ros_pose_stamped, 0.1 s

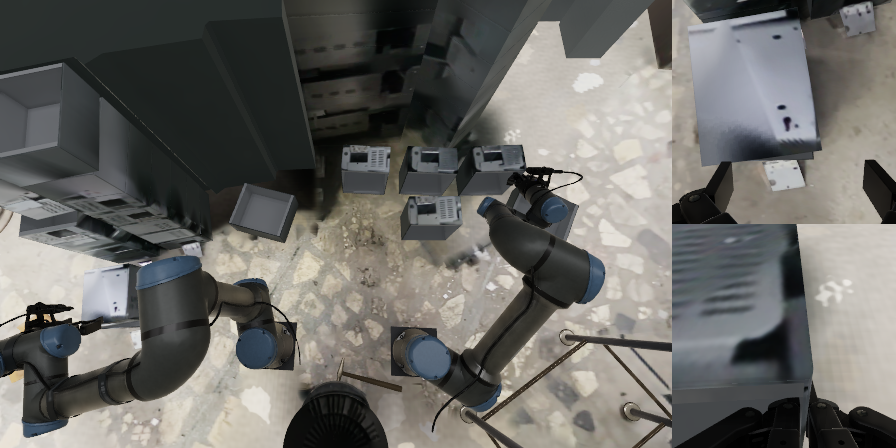R 690 -682 163, 77 0 -64, 0 -100 1, 4. L 60 794 365, 32 10 -94, 8 -99 -8, 87. Camera 76 -26 1376, 30 5 -95, 4 -100 -4
right_pose: {position: {x: 0.6899, y: -0.6816, z: 0.1628}, orientation: {x: 0.906, y: 0.001, z: 0.424, w: 0.003}}
right_gripper: {position: 0.0044}
left_pose: {position: {x: 0.0595, y: 0.7940, z: 0.3648}, orientation: {x: -0.985, y: -0.034, z: -0.165, w: 0.047}}
left_gripper: {position: 0.0874}

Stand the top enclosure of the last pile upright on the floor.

right_pose: {position: {x: 0.6891, y: -0.6815, z: 0.1562}, orientation: {x: 0.908, y: 0.000, z: 0.420, w: -0.001}}
right_gripper: {position: 0.0379}
left_pose: {position: {x: 0.0597, y: 0.7941, z: 0.3648}, orientation: {x: -0.985, y: -0.034, z: -0.165, w: 0.047}}
left_gripper: {position: 0.0875}
